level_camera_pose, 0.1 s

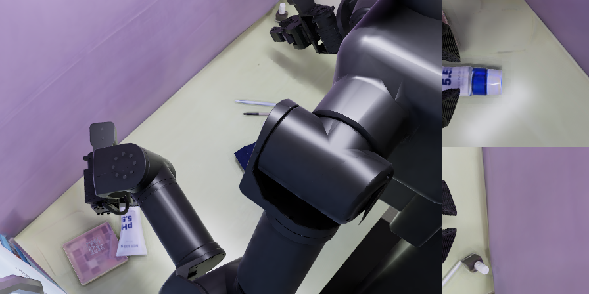R 147 1090 900, -34 71 62, 79 -14 59, 16. L -218 1137 445, -2 98 21, 99 0 11, 31. Camera 1220, 0 89 46, 100 0 0
R537773475466571562579486559016 L445784361498598521599500511031

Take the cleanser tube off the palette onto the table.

R537773475466570562579486559016 L447785361498598521599500511053
